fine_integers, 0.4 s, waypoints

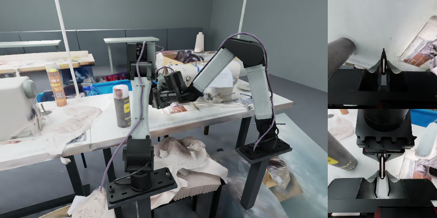R 395 74 82, 87 36 -34, 39 -92 1, 18. L 441 93 84, 21 9 -97, 37 -93 -1, 17. Camera -394 322 480, 83 -31 -46, -35 -94 0
39506,7437,8162,-23598,-4920,-16514,1768,44087,9320,8391,-30173,-5844,-3460,1710

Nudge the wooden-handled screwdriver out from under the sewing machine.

39398,7436,8227,-23679,-4784,-16570,3642,44199,9279,8527,-30149,-5862,-3473,0
